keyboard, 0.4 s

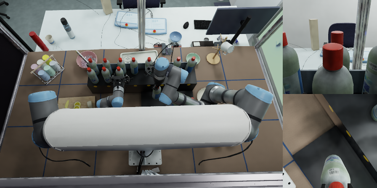R 105 1137 534, -1 100 0, 56 0 83, 38. L -181 1203 681, -2 34 94, 100 1 2, 87. Camera 1496, -1 92 39, 100 1 0

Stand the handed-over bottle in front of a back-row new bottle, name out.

R> a77 r5 w5 q41 x38 L> d14 r20 s94 e8
